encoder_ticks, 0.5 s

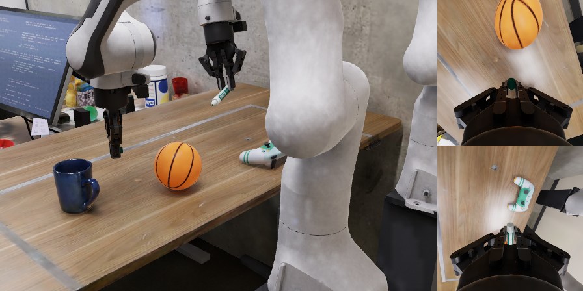R joints -4 10 20 -115 6 111 43, 493 -84 219, -28 8 -96, -93 -28 24, 16. L joints 15 16 -16 -127 7 143 68, 554 236 115, 1 0 -100, -87 50 -1, 16. Camera -409 920 579, 63 -68 -37, -73 -68 0
1998,2166,2274,735,2112,3307,2535,16,2216,2230,1864,602,2129,3675,2826,16

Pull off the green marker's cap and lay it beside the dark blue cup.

2019,2126,2321,698,1956,3372,2121,0,2178,2378,1905,649,2191,3762,2780,0
